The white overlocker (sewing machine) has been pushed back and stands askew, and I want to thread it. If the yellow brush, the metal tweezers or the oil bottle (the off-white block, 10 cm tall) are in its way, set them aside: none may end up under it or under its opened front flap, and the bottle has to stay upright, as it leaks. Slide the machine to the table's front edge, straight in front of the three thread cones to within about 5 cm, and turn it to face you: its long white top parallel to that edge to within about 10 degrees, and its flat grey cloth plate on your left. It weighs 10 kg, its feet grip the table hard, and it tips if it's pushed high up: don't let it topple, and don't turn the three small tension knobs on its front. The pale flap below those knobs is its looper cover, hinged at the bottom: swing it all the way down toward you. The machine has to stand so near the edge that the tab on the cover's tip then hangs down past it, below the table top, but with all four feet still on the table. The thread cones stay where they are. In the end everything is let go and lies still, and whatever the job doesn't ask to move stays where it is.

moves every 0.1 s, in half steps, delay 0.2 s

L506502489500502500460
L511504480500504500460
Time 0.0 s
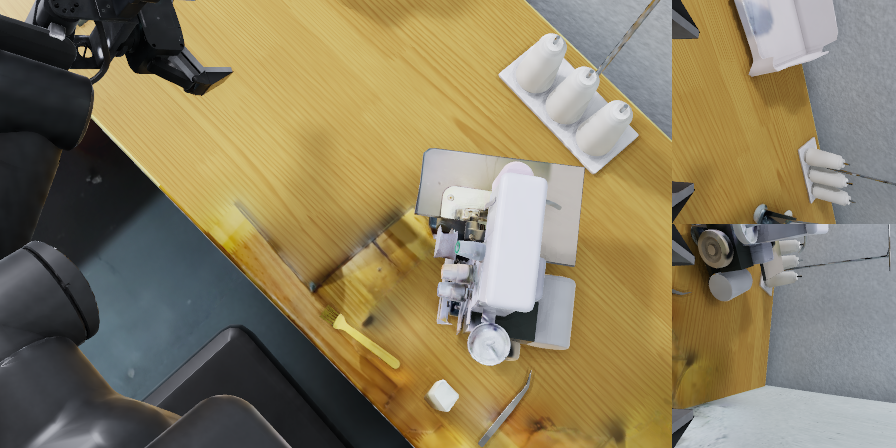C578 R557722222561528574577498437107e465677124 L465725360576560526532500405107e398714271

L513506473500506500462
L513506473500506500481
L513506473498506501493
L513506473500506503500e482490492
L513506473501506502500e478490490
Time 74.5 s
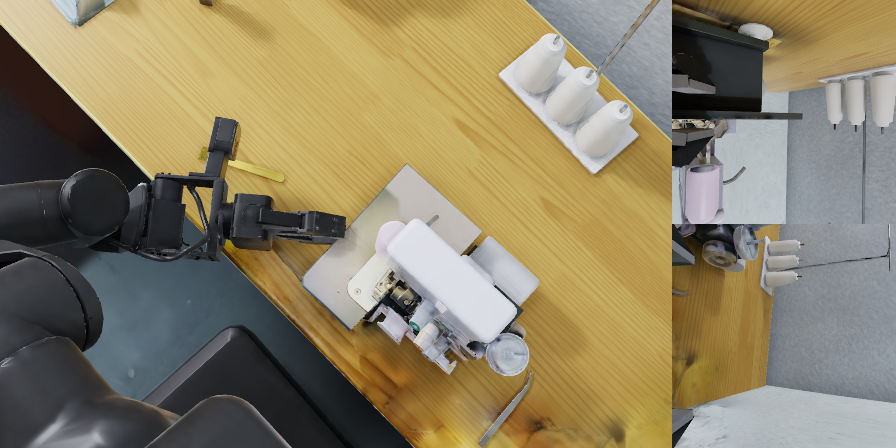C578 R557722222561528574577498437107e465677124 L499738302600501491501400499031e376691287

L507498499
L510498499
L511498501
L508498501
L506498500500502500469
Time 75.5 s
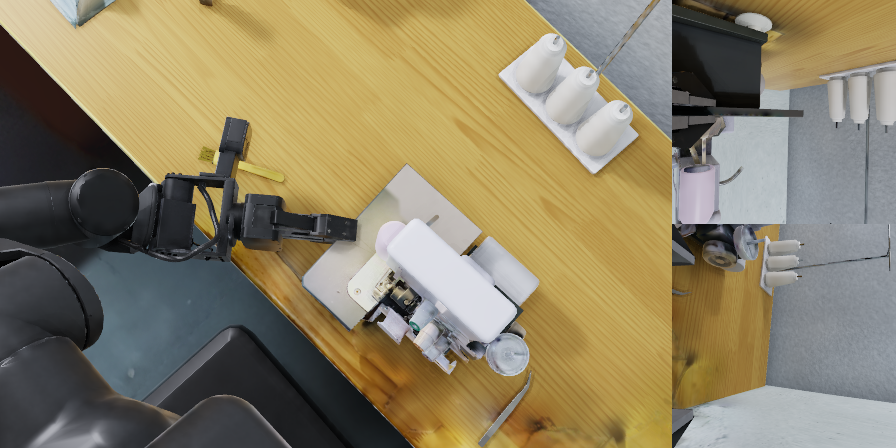C578 R557722222561528574577498437107e465677124 L502738301600500490500400500008e378693287

L500504503
L501504502
L501504502
L500504503
L500504503
L501504502
L501504502
L500504503
L500504503
L501504502
L501504502
L500504503
L503488500502500499493
L506474500500502494493
L509460498502502493493
L516448494505502493493
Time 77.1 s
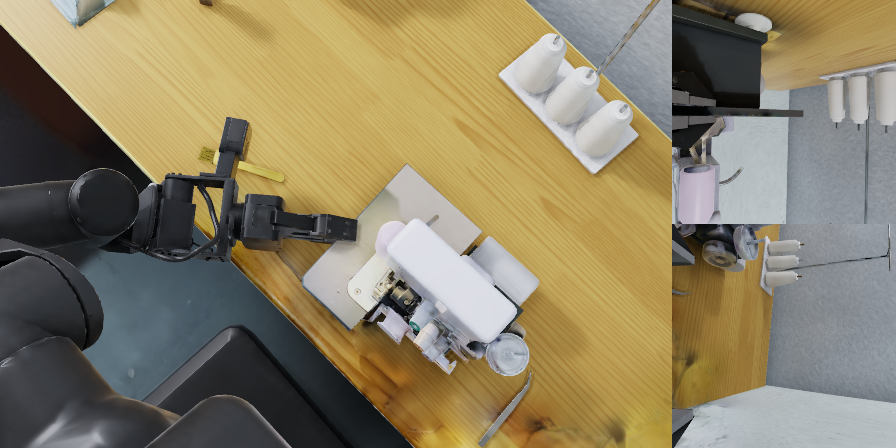C578 R557722222561528574577498437107e465677124 L502738301600500490500400500008e377693287

L525436486509502498492
L533426480511504501492
L528428471509504495491
L537418460511506498491
L533418450511502501492e486492481
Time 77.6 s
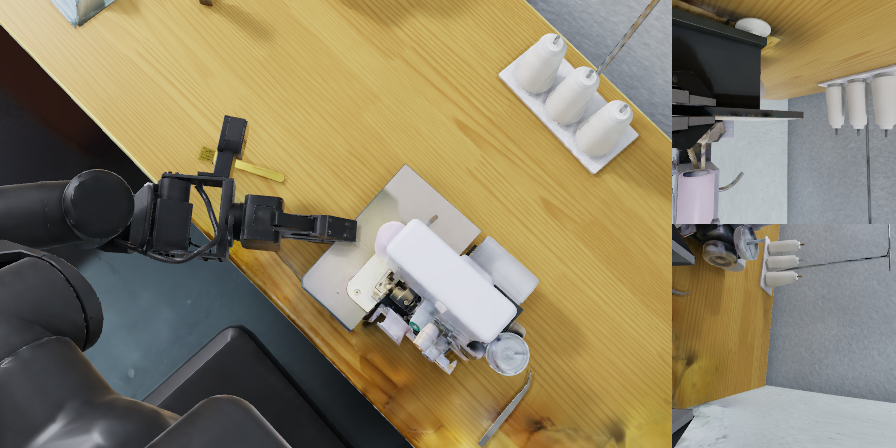C578 R557722222561528574577498437107e465677124 L502738301599506491506400497009e376691287

L534422439514498507492e481492466
L538422437516498512493e476490463
L534422426512494508492e477496446
L500500500500500500493
L500500500500500500492
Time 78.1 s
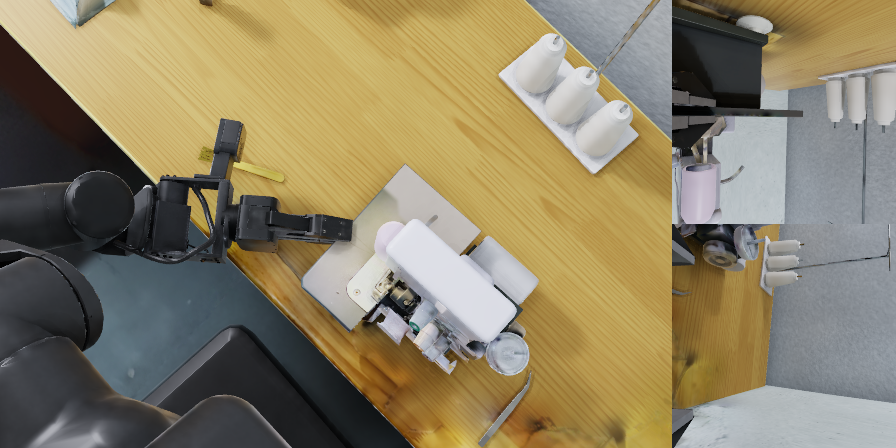C578 R557722222561528574577498437107e465677124 L501738301600500491500400500008e377692287

L490496501
L495496510
L508496509
L511496509
L508496509
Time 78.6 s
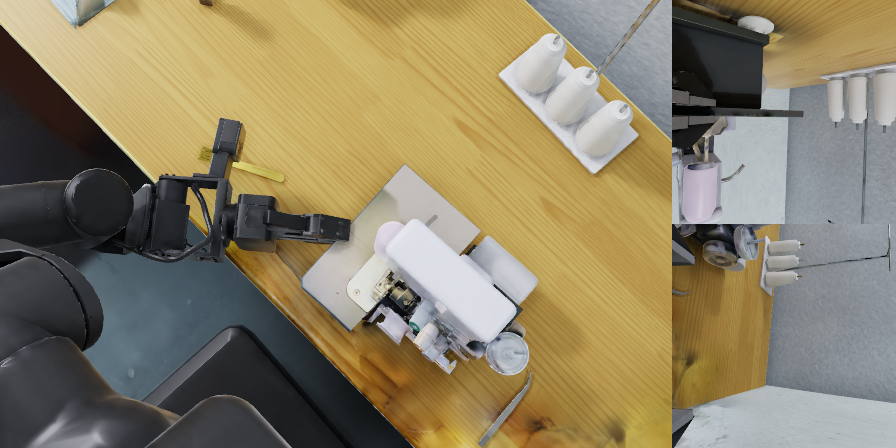C578 R557722222561528574577498437107e465677124 L500738301600499491499400501009e377692288

L498492507
L497490508
L501492507
L510492505
L508490506
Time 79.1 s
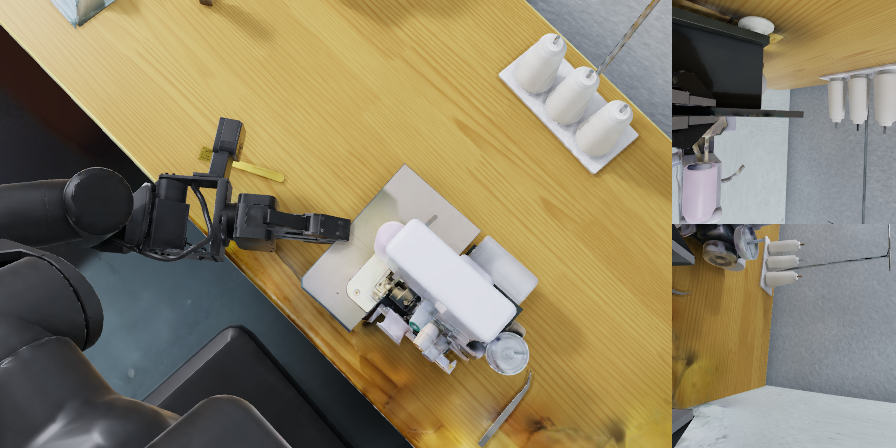C578 R557722222561528574577498437107e465677124 L500738301600500490500400501008e377692288

L497488505
L488486505
L488486505e491488502
L488486505e491488502
L488486505e493488504
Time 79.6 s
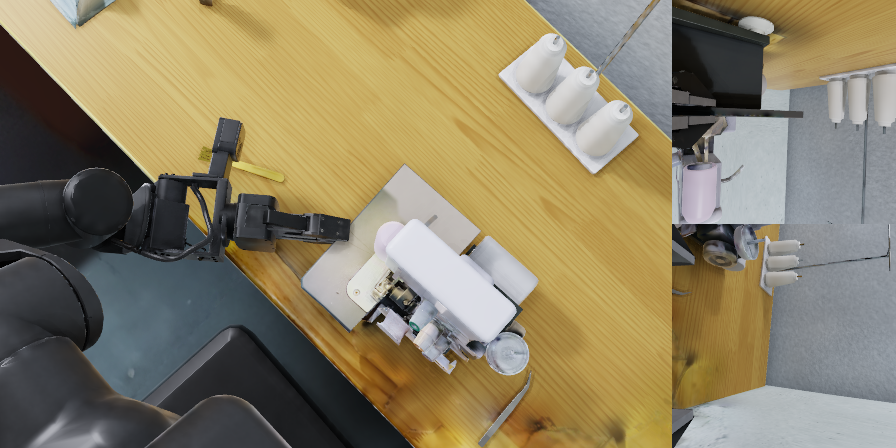C578 R557722222561528574577498437107e465677124 L500738301600500491500400501009e377692288

L491484505e494490502
L491486505e494490505
L491484505e494490505
L491486505e495490507
L491486505e494488508
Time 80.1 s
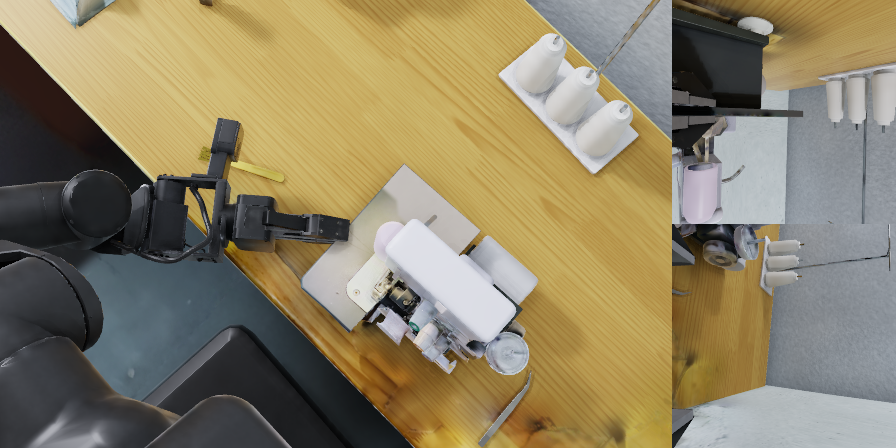C578 R557722222561528574577498437107e465677124 L500738301600500491500400500008e376692287

L491486505496502495493e495488510
L491486505496502495493e495490510
L491486505496502495493e496488511
L490484506496504495493e496488511
L488486505496504495493e496486514
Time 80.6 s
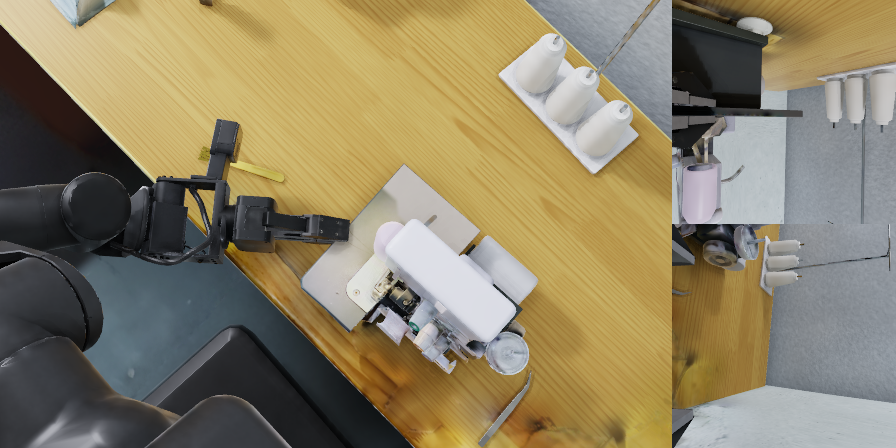C578 R557722222561528574577498437107e465677124 L500738301600500492500400499008e376692286

L487486506496506495493e496484517
L492486507
L494486505496502495493e497492508
L494486505496502495493e498492510
L494486505496504495493e499492511
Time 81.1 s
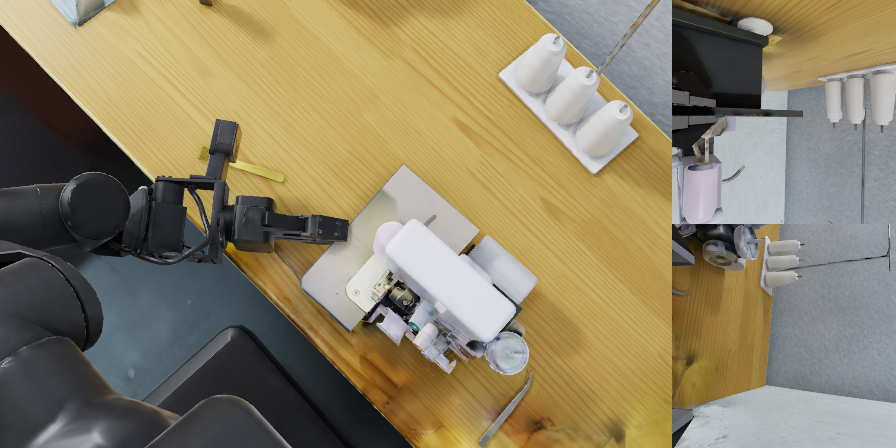C578 R557722222561528574577498437107e465677124 L500738301600501492500400500008e376691287

L495484507498502494493e499494508
L495484507495504494493e499494511
L495486507496504495493e499494511
L495486507495506494493e502494514
L495486507495506494493e502494514
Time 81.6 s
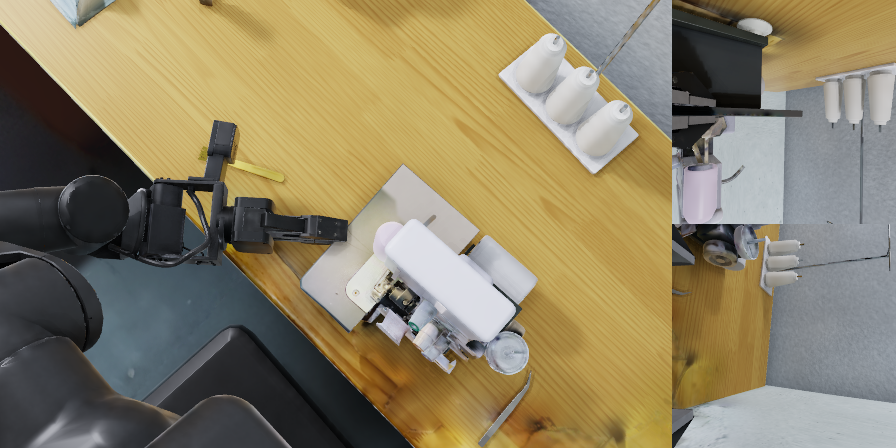C578 R557722222561528574577498437107e465677124 L500738301600501493501400499008e375691286

L495486507493508492493e504494517
L498486507
L499486508498502494493e502498509
L499484508498502494492e501496507
L499484508496502493493e504498510
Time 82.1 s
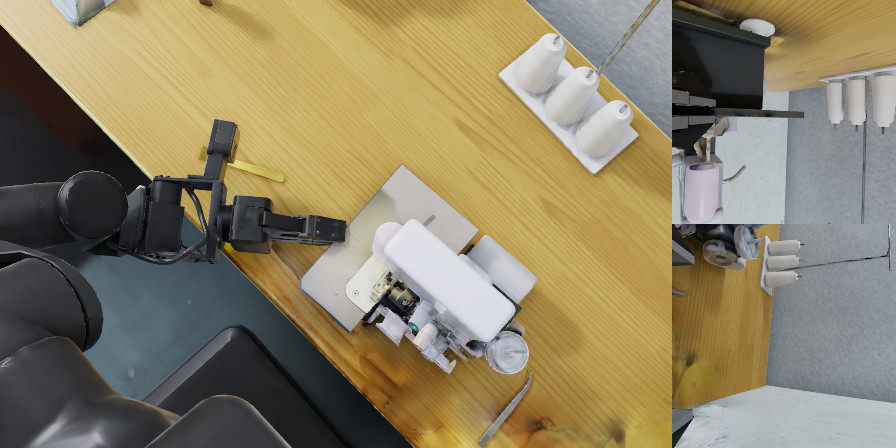C578 R557722222561528574577498437107e465677124 L499738301600501492501400500008e375691287

L499486508
L501486507
L501486507
L501486507499500496514
L501486507499500496511
L501488507502500496507
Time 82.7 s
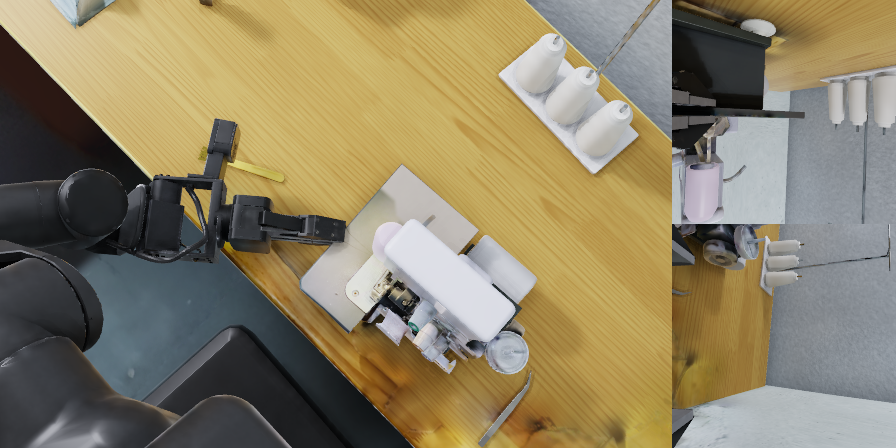C578 R557722222561528574577498437107e465677124 L499738301600500491501400501009e376690288

L503494503
L501496502
L501496502
L507500499
L512502495503498500500
L509502495501498502482
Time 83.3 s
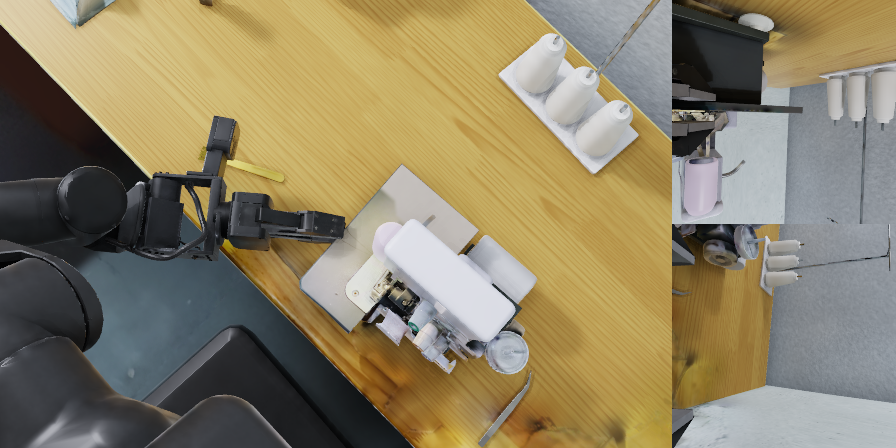C578 R557722222561528574577498437107e465677124 L499736302600499491499400501018e376690288

L503502495498500501482
L502496496499500498491
L503494495500500497493
L503494495500500497493
L503494495499500498493
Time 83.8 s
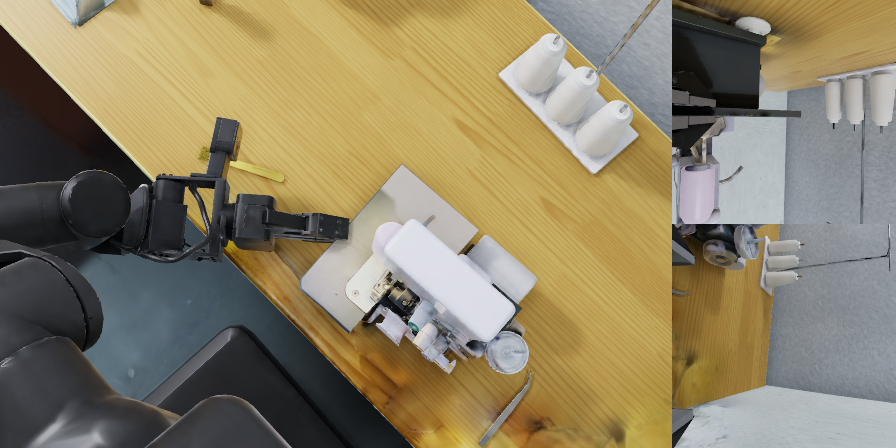C578 R557722222561528574577498437107e465677124 L500738302600501492501400500008e376691287

L503494495
L503494495
L503492495
L503490495
L508478493499502493493
L510466494499502490493
L513458491499504490493
L518448490502504490493
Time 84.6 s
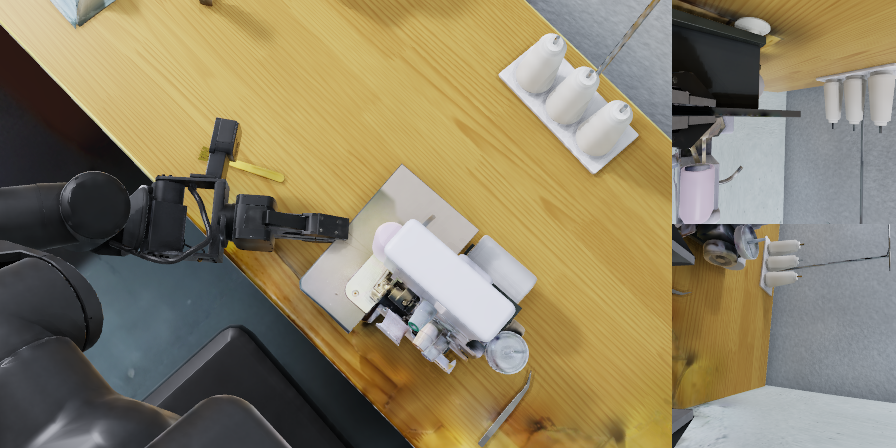C578 R557722222561528574577498437107e465677124 L500738302600501492501400499008e376691287

L522440483505502493493
L527432479507502496492
L527430476509504498492
L527432476509504498492
L521444482505504493492
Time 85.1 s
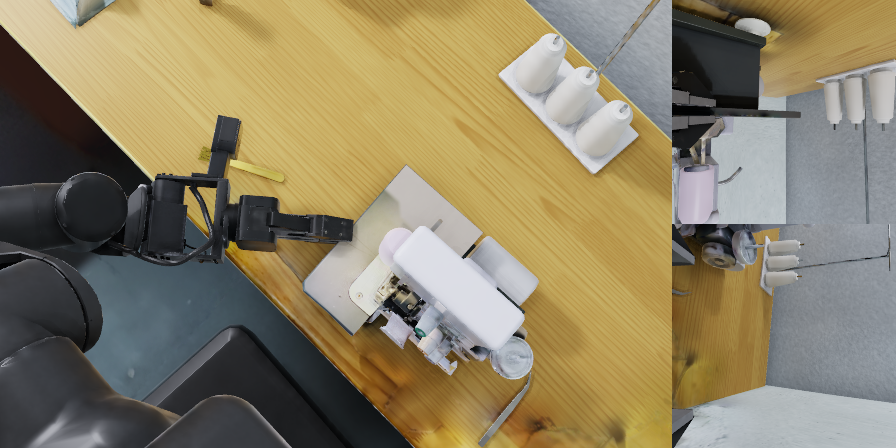C578 R557722222561528574577498437107e465677124 L501735300599507493507400495009e374689287

L515454487502504490492
L515454484501504489492
L517448483501504486492
L515454487499504487492
L514458488499504487493
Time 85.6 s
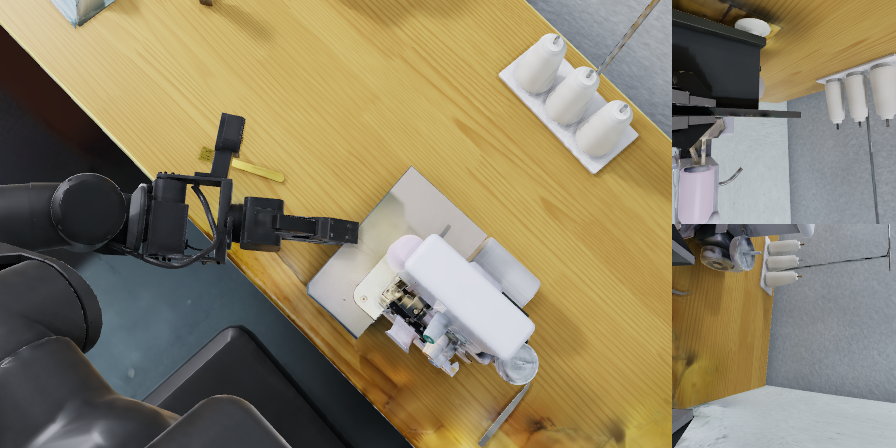C578 R557722222561528574577498437107e465677124 L502732299599511493511401491008e373687287

L514458488499504487492
L514458488498504489492
L510462478498502489492
L508466467496500490492
L512466465496502490492
L510468460496500490493
L502470451495494491493
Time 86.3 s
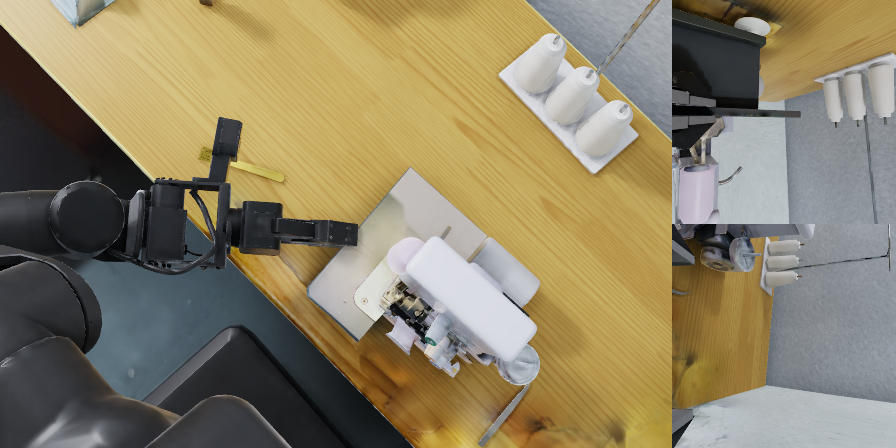C578 R557722222561528574577498437107e465677124 L502732299599511495511401491008e373688285

L497472447493494492493
L495470443495494491493
L497464439496492490493e486500438
L500450423494490487492e484498421
L512420407497488479490e483502404
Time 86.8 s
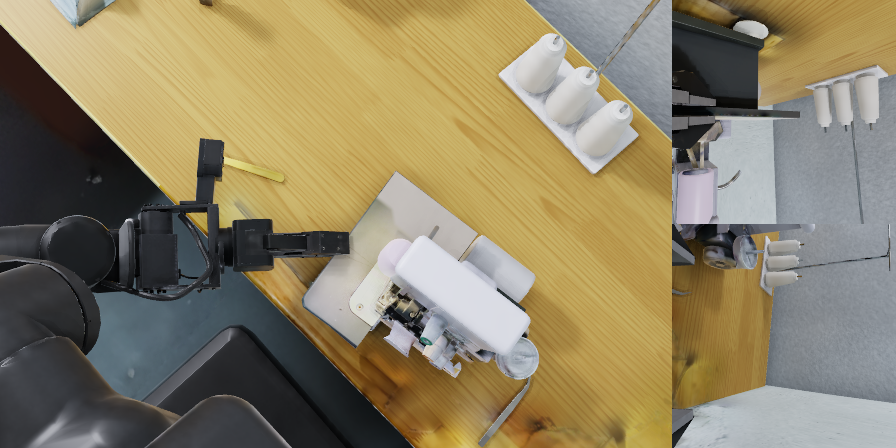C578 R557722222561528574577498437107e465677124 L499736298599514504514401492010e370688278

L514422400487494476490e487498415
L500500500500500500490
L500500500500500500490
L507498496511488504491
L498498491501494502490
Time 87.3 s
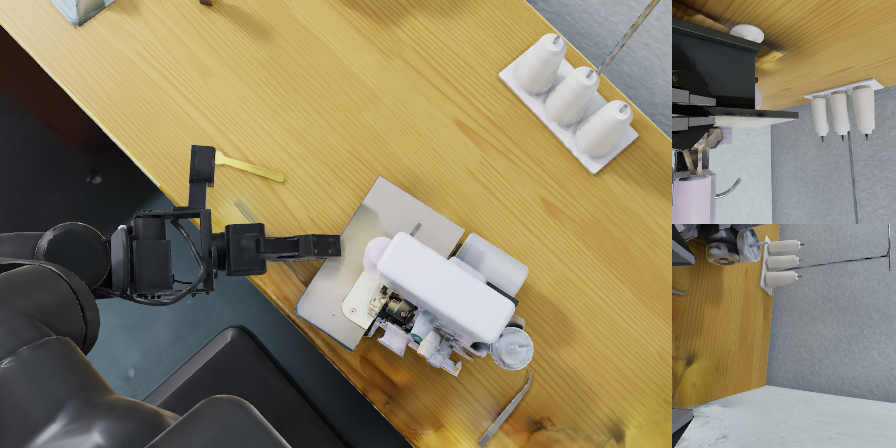C578 R557722222561528574577498437107e465677124 L497738297599515508516402492010e370688276

L501498502
L500498500
L497498500
hold
hold
